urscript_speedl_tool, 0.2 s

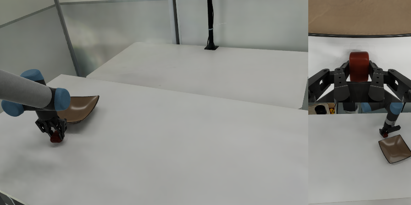R -518 689 918, 0 100 0, 98 0 -20, 34. Camera 722, -8 53 84, 99 15 0

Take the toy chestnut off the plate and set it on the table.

speedl(in_tool([0.000, 0.003, 0.002, 0.00, 0.03, 0.00]), a=5)
rq_move(80)
